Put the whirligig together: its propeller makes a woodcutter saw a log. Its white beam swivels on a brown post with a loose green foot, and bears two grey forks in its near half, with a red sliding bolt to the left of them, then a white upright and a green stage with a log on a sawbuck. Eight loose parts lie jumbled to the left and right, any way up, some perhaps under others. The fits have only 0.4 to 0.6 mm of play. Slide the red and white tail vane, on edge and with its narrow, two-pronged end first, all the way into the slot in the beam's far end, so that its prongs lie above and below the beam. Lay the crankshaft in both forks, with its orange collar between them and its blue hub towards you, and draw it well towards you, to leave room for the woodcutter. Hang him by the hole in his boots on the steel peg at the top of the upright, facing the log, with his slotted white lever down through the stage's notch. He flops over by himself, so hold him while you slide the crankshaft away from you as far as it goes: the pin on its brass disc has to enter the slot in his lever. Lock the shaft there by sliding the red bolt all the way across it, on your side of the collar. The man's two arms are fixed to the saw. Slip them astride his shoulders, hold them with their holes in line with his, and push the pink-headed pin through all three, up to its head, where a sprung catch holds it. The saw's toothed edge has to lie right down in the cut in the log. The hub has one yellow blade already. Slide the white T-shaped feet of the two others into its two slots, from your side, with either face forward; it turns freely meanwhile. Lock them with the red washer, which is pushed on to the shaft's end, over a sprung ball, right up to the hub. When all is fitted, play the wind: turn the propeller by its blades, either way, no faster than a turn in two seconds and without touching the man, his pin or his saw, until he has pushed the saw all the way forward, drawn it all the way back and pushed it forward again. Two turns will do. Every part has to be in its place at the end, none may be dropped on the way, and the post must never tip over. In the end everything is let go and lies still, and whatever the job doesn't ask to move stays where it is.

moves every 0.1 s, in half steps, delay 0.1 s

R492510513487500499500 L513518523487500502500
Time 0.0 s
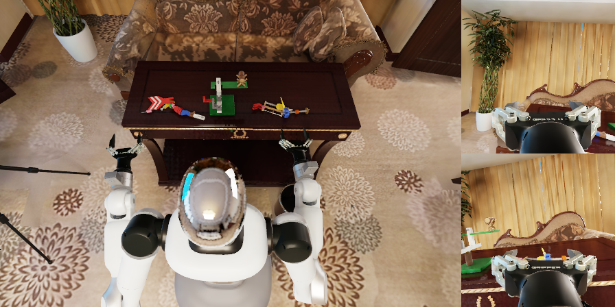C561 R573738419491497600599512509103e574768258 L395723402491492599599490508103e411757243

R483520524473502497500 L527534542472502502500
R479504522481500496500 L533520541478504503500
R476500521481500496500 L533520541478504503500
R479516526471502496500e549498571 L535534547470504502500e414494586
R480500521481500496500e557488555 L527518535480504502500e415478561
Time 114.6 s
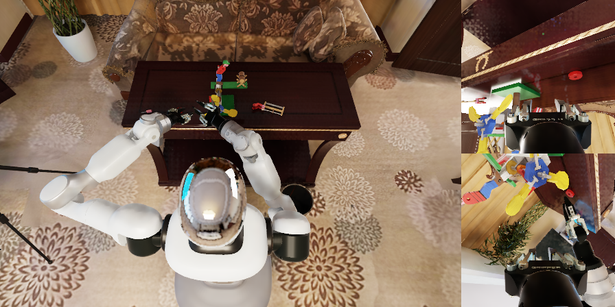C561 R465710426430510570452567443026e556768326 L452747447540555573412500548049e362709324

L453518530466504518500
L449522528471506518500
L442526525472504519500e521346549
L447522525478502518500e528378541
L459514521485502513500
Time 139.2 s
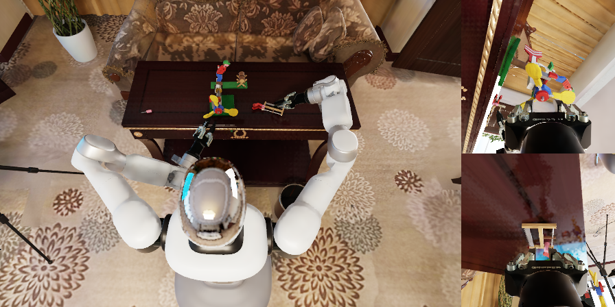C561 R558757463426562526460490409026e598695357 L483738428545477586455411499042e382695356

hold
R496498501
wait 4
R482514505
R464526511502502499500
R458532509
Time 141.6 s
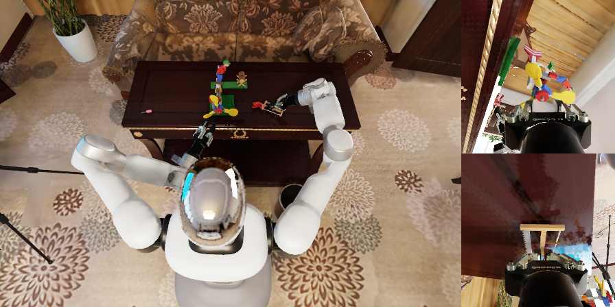C561 R550761465427563526460491409008e596696358 L483738428545477586455411499042e382695356

R501446502
R500442500
R503462501
R500486500
hold
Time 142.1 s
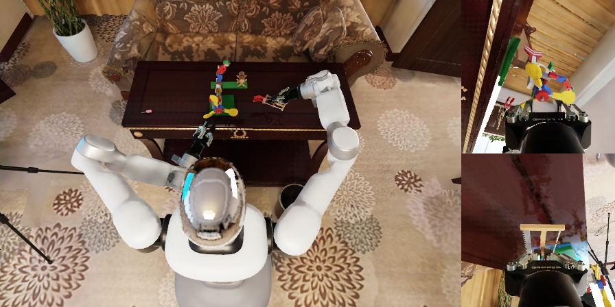C561 R549751466426562527460491409008e598691357 L483738428545477586455411499042e381694356

hold
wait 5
R480472475506500501493 L496460508506504513500
R457444447510500500493 L490418514513508525500
R436420432514498503493 L482392517519508528500
R419414435515496504493 L483400514519508528500
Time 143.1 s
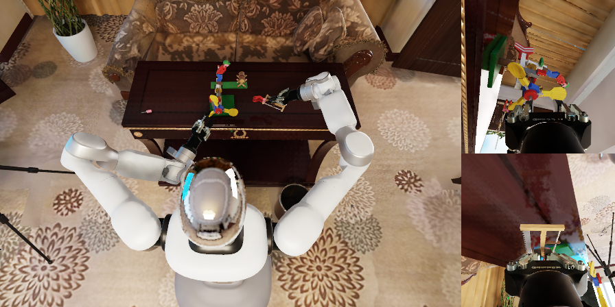C561 R547746461428562531457496410008e607688349 L482727430551477583465406495042e378684352

R419416439514496503493 L484402516519508528500e492388460
R424414446516496501493 L484400516519508528500e503382459
R424412450516498501493 L489402515519510528500
R427412453516498501493 L485404517521510527500
R426410456516498501493 L479400522524508525500e547376465
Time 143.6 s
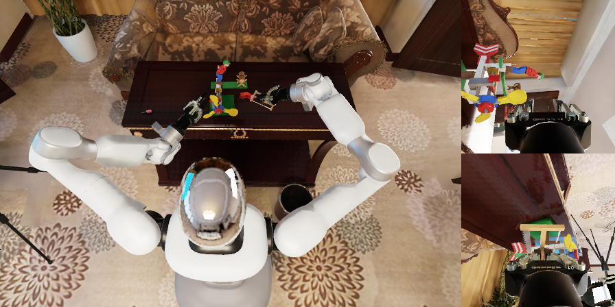C561 R530726449428557539457507410008e617683336 L479701433563477574488403480042e376658340

R425410462516500501493 L483400521525510526500e569370470
R426408466517500500493 L483402521524510527500
R428408469517498500493 L480400521525508526500
R437418475516498501493 L486440515516504516500e569428487
R444430482513500501493 L494482509506500505500e557458505
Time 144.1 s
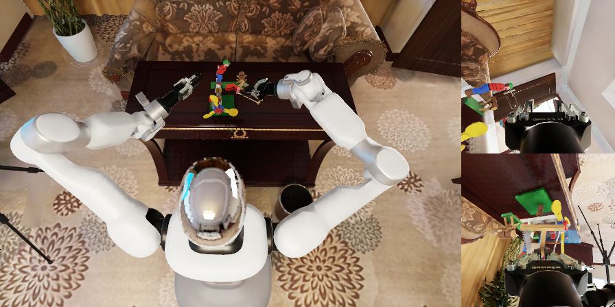C561 R514705441428551548455519413008e619678333 L475677437574477563504408461042e389632331

R448440485512500499493 L498508504
R449436489512500499493 L500506500
R448436492512500499493e484462511 L498502501e543478509
R452440494510500500493e482458510 Le551474511
R469462494507500500493 L503504501
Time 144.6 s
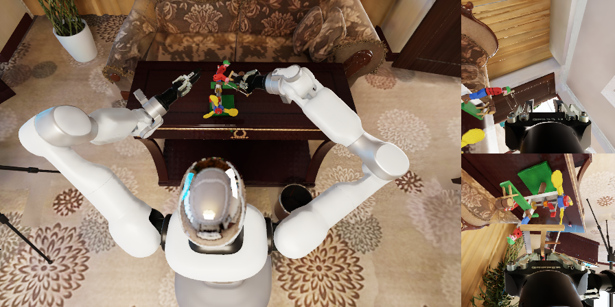C561 R502690440430546554454528416008e616673336 L475676438574477563505408460042e398626333

R477472501504500499493
R476474504504500499493
R475468505e485466506 Le531486506
R482472505504500499493e487464499 Le531486506
R489480505
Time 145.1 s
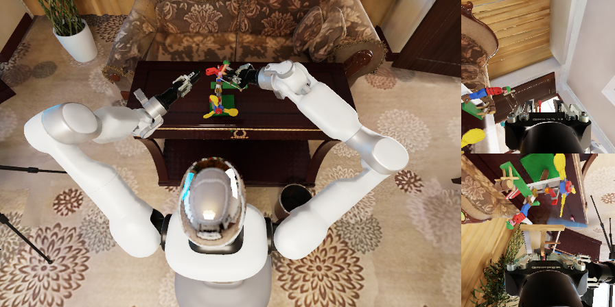C561 R496683440430544556454531417008e613667337 L475676438574477563506409460042e402624334

R488484504
R488486504503500501493
R489486502e492474496
R488484501e493468493
R489486502503500501493
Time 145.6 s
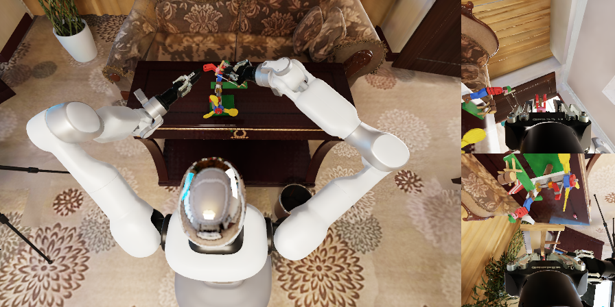C561 R494679441430544557454533418008e611662338 L475676438574477563506409460042e404624334

R495490503
R496498501
R496498498
R496498498
R496498498
R496498498
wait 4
L514496510
L526492516501500502500
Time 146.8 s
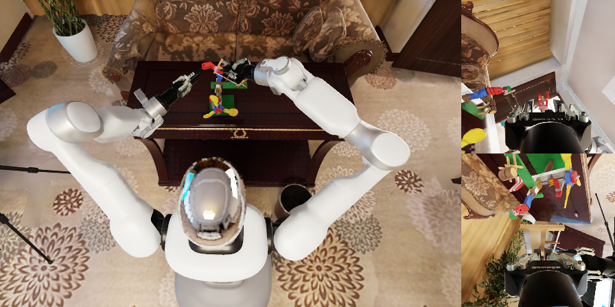C561 R493678441430543558453534418008e610660337 L475676438574477563506408460042e404624334

L528490512
L521492512
L518494512
L517494510e523494509
L511496505e522494504
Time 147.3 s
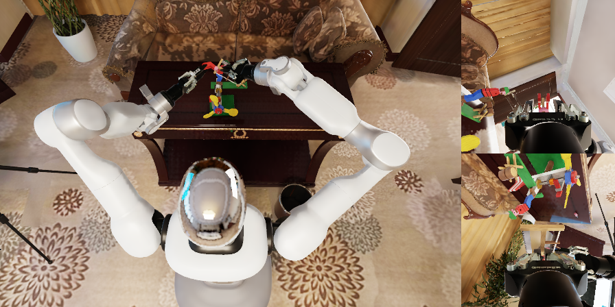C561 R493678441430543558453534418008e610660337 L480674442574477563506409460042e408623337

L509500506
L508498509
L511496509
L513494508
L508498504
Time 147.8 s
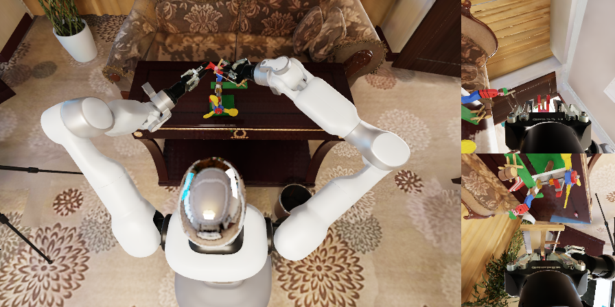C561 R493678441430543558453534418008e610660337 L482674444574478563507409460042e411623338

L506498501
L503500501500500500460
L503500501500500500460
L503500498500500500468
L503500498500500500476
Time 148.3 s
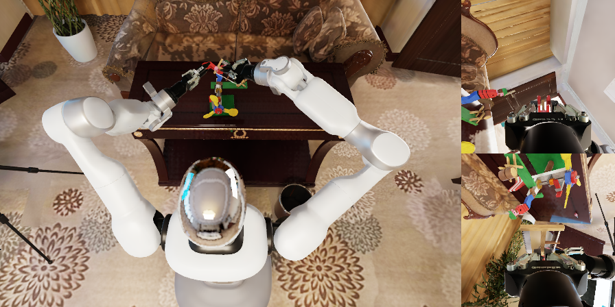C561 R493678441430543558453534418008e610660337 L483674444574477563507409460025e411623338

L502500499500500500476
L502500499500500500476
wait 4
R500500500500500500518
R500500500500500500518
R500500500500500500515
R500502500500500500505
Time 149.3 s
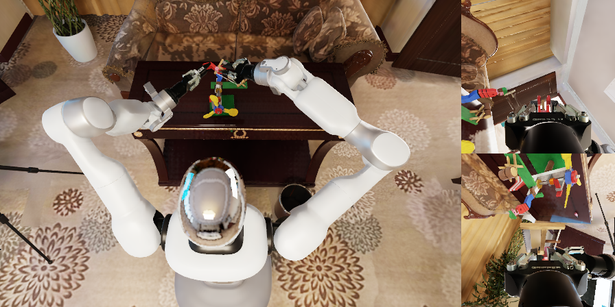C561 R493678441430542558453534418021e610660337 L483674444574478563507409460025e411623338

hold
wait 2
R513494491
R523488484
R527484484
R515490490e507482478
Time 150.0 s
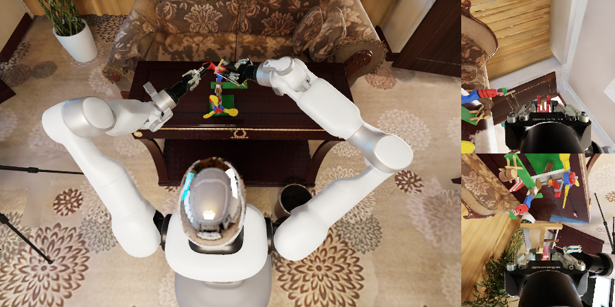C561 R496676439430542557453534418024e612660335 L483674444574477563507409460025e411623338

R513492491e502478479
R516496491
R516494491
R514494493
R513494494
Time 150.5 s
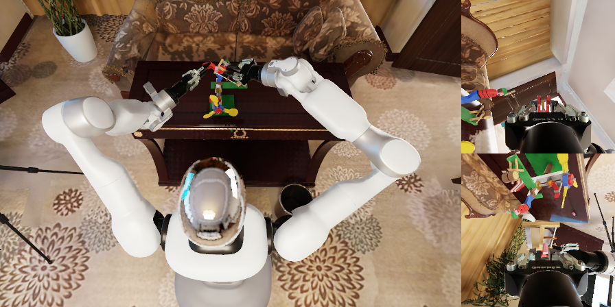C561 R498674436430542557454534418024e613658331 L483674444574477563507409460025e411623338

R514496493e504482481
R513496494e501478480
R511498498
R504500499
hold
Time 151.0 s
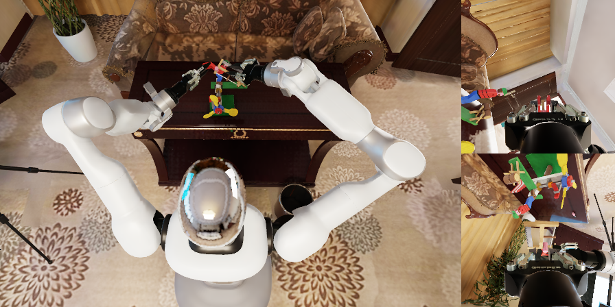C561 R500673435430542558454534418024e615656327 L483674444574477563507409460025e411623338

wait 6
R499494488496510512500 L500522500483500500490
R498486472491518526500 L502546499466502497490
R492490464490516528500 L501546494461502496490
R491494470492516530500 L499540496462502497490
R493496476493516532500 L499526496462500497490
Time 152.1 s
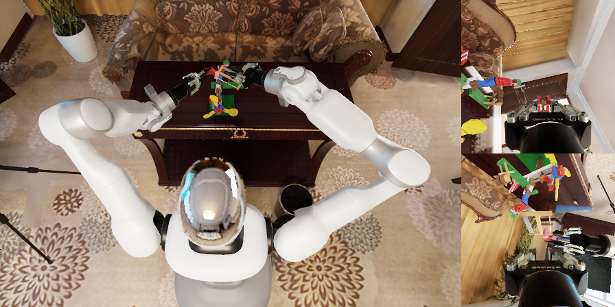C561 R500670431431533564439520423024e618660324 L483681444575491566504402481025e411621335

R493500476493514532500e518522480 L499524496462496497490
R492502481493512532500 L503518493462496497490e479488463
R494504485493512532500 L503520493462496497490e469496465
R494506487492512535500 L504506495462494494490
R494506487493512536500 L505504494463494496490
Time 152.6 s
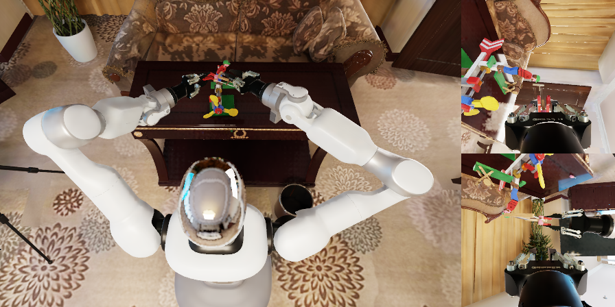C561 R499669427433517572427495432024e622666320 L482688444572513568501402517025e408618327

R493508490495510535500 L505500494464494498490e480494468
R493508493495508535500 L505500497466492499490e468502471
R494510495493508536500 L503490498466488497490
R495512496493508536500 L505490497464488498490
R494512499495506535500e499538520 L503488498466488499490e499494481
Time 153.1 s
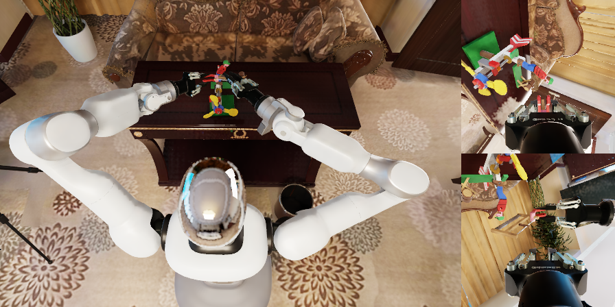C561 R499669426438496578427464441024e623673322 L482689442566537566495415553025e406615319

R494514502495504535500e497540524 L503486501466486499490e498496487
R492514503496502537500 L503478498467484498490
R492516503496502537500 L503476498468484500490
R493518507496502537500 L504470499470482499490
R493520507496500537500 L503466501470480499490
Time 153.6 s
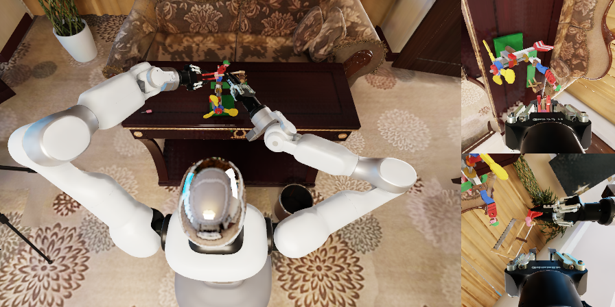C561 R498670428445479581441441445024e622682328 L481686441556557560484436575025e409613316

R494522512496498537500e485568535 L504454499470480499490
R497520517497498534500e485578532 L503448501473480499490
R500514514497498524500 L504458502484488499490e507498503
R501514516498498526500 L505478504e487506506
R502514520499498530500
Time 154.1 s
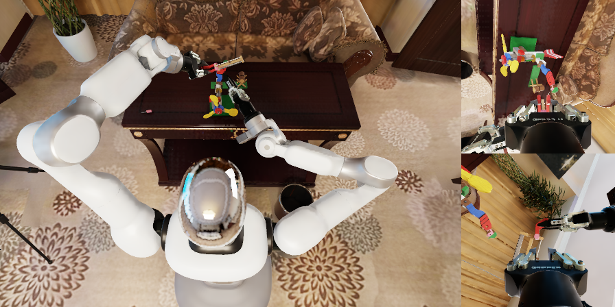C561 R497673430451467580459427445024e619694334 L482678441549567556474451583025e414610315

R498520518496498522500e480582514 L503502498
R503514515497498517500e485572506 L503500498
R502508513500498514500
R501512516499498513500
R501510516499500513500 Le485506503
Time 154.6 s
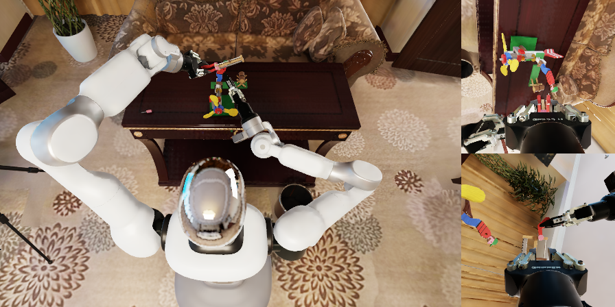C561 R497677434455460580474420445024e615710337 L482678441549567555474451583025e413611316

R503508515499500513500e480564499 Le483508504
R501510512499498513500e478570496
R505508511498500508500
R502502506
Re496512498
